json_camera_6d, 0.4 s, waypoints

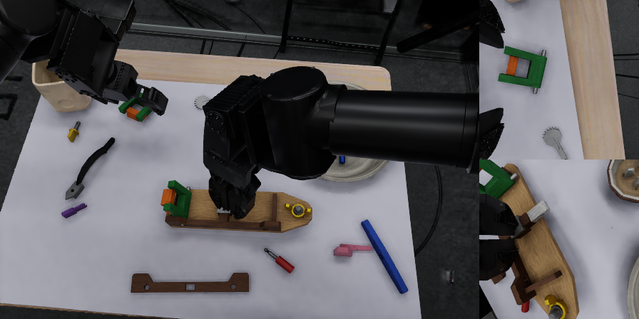R -16 86 699, -5 64 77, 82 47 -34, 5. L -211 -107 801, 10 23 97, 96 21 -16, 80. Camera 759, 0 -41 -91
{"right": {"position": [-0.016, 0.086, 0.699], "rotation": [0.577, -0.611, 0.542, 0.815, 0.471, -0.336], "gripper": 0.005}, "left": {"position": [-0.211, -0.107, 0.801], "rotation": [0.242, -0.949, 0.204, 0.965, 0.213, -0.155], "gripper": 0.080}}

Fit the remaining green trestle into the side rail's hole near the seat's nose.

{"right": {"position": [-0.013, 0.089, 0.704], "rotation": [0.580, -0.612, 0.538, 0.813, 0.470, -0.342], "gripper": 0.005}, "left": {"position": [-0.213, -0.113, 0.805], "rotation": [0.317, -0.931, 0.182, 0.942, 0.287, -0.172], "gripper": 0.081}}
